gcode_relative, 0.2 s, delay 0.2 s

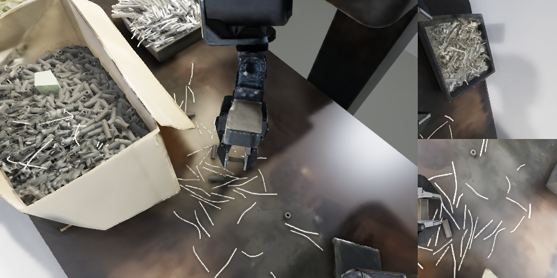R 254 32 56, 33 27 -90, 63 -78 0, 31. L 359 335 142, 79 -22 -58, -28 -96 -2, 107. Camera 458 180 620, -31 -34 -89, -75 67 0

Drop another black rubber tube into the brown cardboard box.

T1 G91 G1 X7.0 Y-8.3 Z33.9 A2.1 B-2.0 C5.9 S0.0
